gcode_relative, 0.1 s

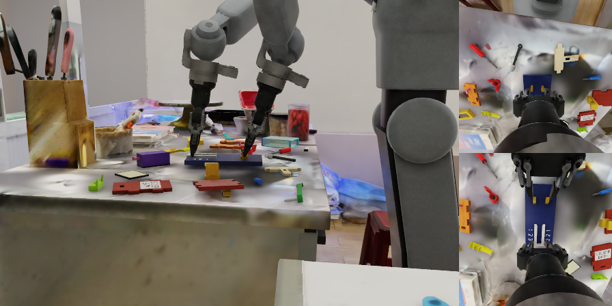R 545 -1 35, 13 1 -99, -13 99 -1, 36. L 406 -18 37, 33 4 -94, -12 99 0, 47. Camera 256 1110 236, 17 -97 -18, -99 -17 0

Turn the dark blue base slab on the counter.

T1 G91 G1 X0.1 Y3.2 Z-0.4 A0.0 B-0.1 C2.1 S0.0
T2 G91 G1 X0.9 Y-2.2 Z0.0 A0.3 B0.0 C2.5 S2.1
